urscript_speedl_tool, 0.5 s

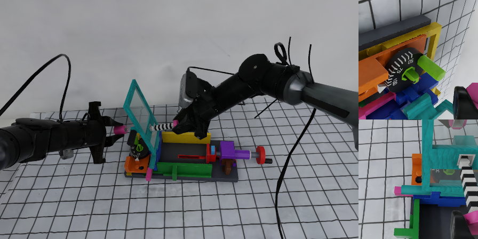R -17 408 371, -73 68 4, 5 -1 100, 25. L -178 435 380, 41 65 64, -6 -68 73, 22. Camera 577, -3 72 69, 100 4 0

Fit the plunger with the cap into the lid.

speedl(in_tool([0.005, 0.000, 0.005, 0.00, 0.00, 0.00]), a=5) # right
rq_move(255) # right
speedl(in_tool([0.000, 0.000, 0.000, 0.00, 0.00, 0.00]), a=5) # left
rq_move(255) # left
